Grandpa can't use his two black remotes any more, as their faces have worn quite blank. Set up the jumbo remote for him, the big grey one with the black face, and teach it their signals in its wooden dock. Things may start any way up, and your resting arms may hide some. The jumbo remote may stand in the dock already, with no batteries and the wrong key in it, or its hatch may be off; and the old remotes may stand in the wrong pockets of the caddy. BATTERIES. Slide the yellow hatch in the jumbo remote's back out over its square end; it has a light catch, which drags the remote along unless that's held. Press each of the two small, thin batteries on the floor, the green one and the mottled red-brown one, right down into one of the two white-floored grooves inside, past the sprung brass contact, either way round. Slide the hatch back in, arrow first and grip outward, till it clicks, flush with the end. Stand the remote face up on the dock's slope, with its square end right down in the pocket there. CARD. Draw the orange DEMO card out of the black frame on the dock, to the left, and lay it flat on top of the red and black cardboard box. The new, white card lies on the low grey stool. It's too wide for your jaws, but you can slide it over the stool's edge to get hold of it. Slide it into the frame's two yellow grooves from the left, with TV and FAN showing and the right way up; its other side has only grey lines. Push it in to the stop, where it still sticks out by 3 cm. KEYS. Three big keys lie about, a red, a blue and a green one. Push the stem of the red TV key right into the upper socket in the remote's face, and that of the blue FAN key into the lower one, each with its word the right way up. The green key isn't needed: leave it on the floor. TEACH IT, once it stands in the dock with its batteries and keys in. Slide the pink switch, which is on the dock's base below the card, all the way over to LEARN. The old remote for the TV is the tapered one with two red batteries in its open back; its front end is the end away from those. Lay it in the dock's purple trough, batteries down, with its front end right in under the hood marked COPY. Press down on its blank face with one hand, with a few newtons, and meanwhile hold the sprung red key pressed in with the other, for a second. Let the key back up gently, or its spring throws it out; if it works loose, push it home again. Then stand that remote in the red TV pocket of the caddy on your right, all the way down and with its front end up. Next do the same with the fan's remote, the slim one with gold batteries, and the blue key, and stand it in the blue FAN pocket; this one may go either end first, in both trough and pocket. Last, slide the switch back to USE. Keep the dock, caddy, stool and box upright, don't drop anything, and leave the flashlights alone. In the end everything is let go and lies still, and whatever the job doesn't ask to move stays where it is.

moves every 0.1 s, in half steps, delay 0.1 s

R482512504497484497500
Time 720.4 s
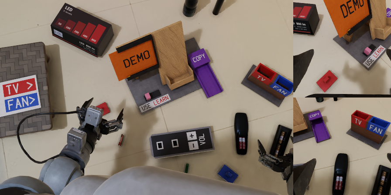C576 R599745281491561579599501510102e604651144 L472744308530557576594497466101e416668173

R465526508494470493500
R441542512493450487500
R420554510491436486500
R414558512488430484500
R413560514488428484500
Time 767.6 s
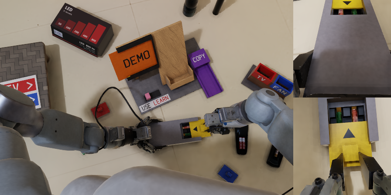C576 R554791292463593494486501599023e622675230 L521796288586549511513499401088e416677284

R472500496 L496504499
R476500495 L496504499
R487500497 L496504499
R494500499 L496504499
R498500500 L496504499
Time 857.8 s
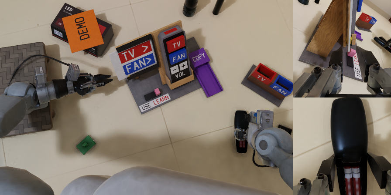C576 R588792290500597523600501493046e626672204 L472765334593524528536449422020e394674261

R365486493501510504490e467544524
R359500494500510502490
R363506495500510500490
R377506492500510500490
R412506492500508500490
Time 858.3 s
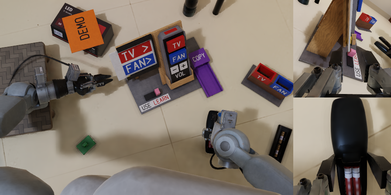C576 R559790289503597523598501483046e616683208 L472765334593524528536449422020e394674261

R443506493500506500490
R476504495
R488502494e498502509
R499502496e504498507
hold
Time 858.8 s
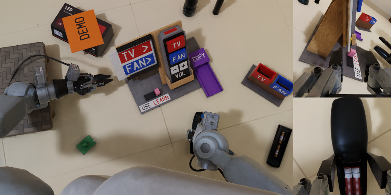C576 R548791288504597523598501479046e609689210 L472765334593524528536449422020e394674261

hold
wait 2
R499522496502500500490
R501544494504500499490
R497544488
R498534490
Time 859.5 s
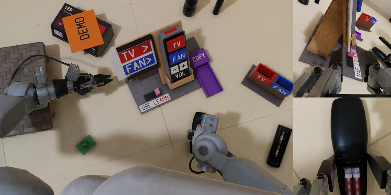C576 R549795288505597525598501479046e608689210 L472765334593524528536449422020e394674261

R496516499
R498506499
R498502499
R498502499
R498502499
R497502497
R497502497
R498502499
R498502499
R500502498
R499502496
R499502496
R499502496
R499502496500500502514 L518476473491494504500
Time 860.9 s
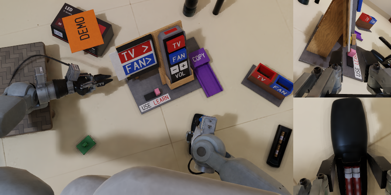C576 R549798288505597525598501479046e607690210 L472765334593524528536449422020e392672260

R500502498500500502512 L537454448481490508500
R505478486500500500510 L558436421469478516506
R510452481 L572434420458464524506
R529430475512504506500 L583426405455462527509
R521452485512504507500 L570440430472480513506
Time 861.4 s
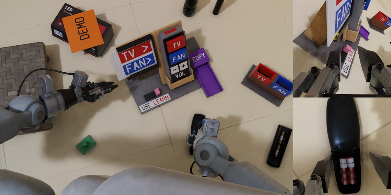C576 R550793284504596526598502478057e611687207 L477757324577549541564443449026e377653253

R535452475512506507500 L569442435475480514500
R516460490510504508500 L529474465479482517500
R554448494530510516500 L560454441475484516506
R530458505528508516500 L528480461480482519506
R566454483530510514500 L564450440474482519500
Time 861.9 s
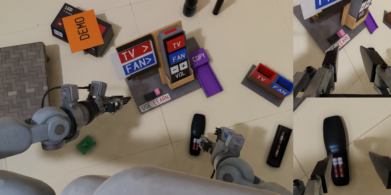C576 R559782282497591542595515474057e623673195 L488748311558571541582447477033e376648252

R569418506551508517500 L559472418465480537507
R615414490551504500500 L593460398466492541507e598668514
R601410491544490488500e542394468 L599482397474508539512e633680522
R601408493537480475500e538394485 L602500402482518537509e660666535
R598414496523470468500 L608526419492524527513e653624532
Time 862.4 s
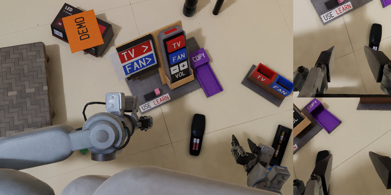C576 R582761282495566575595525484057e636647186 L503745290527593524596474494046e393674255

R589422494512464464500 L601550439500526518509
R564438500508472471500 L587578459502518518510
R537458500504478481500 L585592468504510516506
R512478499502488491500 L576602482504504518500
R502490501 L571608486504502518500
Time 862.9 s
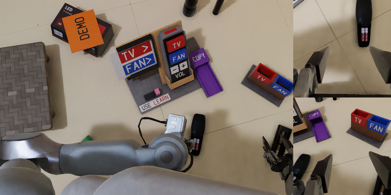C576 R599746280492561579600502509057e643624190 L529760277516596521597489479061e427696259

R495496503 L563602498506500515500
R495496503 L557598497503498514500
R495496503 L540574503504496509500
R495496503 L524552505504498507500
R497496503 L507528504
